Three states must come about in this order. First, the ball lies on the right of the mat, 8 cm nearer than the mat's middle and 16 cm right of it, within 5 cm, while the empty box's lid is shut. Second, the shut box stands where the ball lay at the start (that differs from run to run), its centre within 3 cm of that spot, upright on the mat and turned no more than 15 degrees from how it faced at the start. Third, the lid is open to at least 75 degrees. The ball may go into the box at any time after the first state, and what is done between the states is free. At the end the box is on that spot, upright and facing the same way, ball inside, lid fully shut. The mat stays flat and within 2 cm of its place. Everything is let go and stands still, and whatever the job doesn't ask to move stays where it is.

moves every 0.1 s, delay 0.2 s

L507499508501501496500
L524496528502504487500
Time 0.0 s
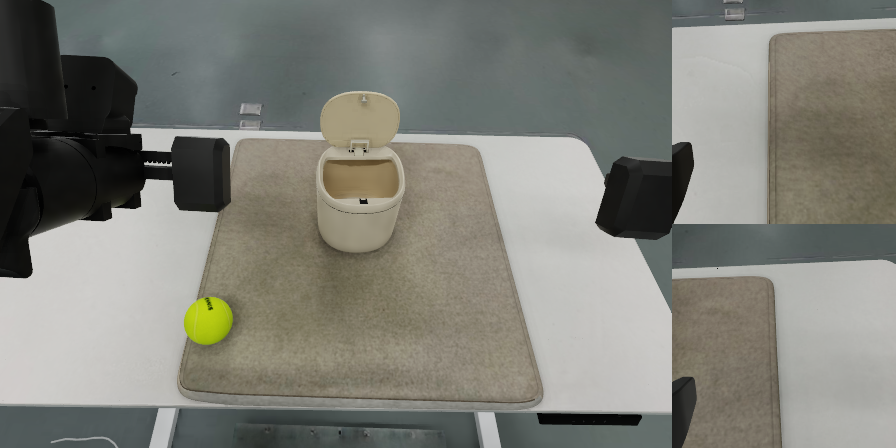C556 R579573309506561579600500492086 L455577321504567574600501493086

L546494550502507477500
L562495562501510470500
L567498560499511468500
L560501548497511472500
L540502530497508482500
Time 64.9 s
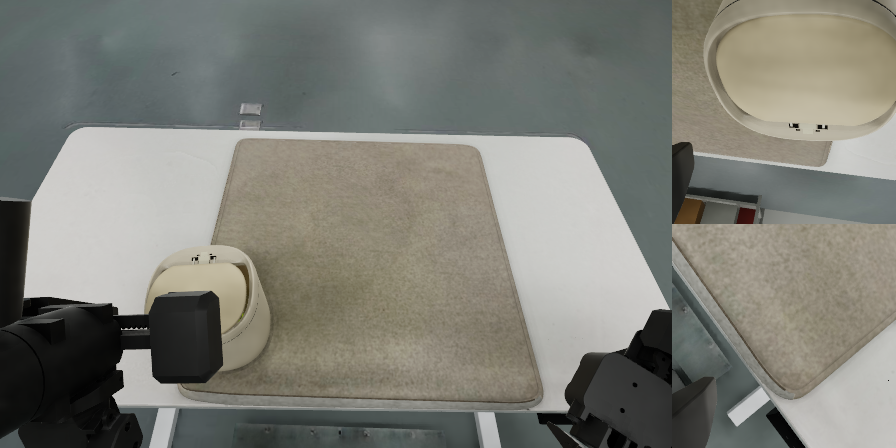C556 R559604266487589544558470576070 L457592282514581556401514504086

hold
hold
hold
hold
hold
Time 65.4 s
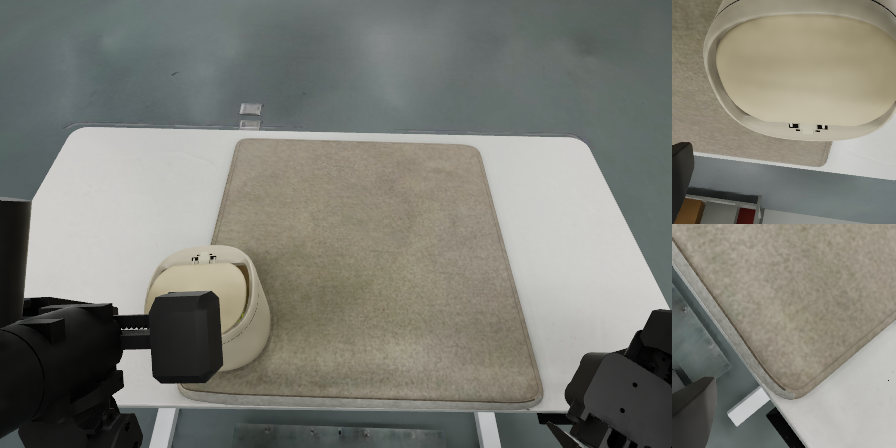C556 R559604266487589544558470576070 L457592282514581556401514504086

done
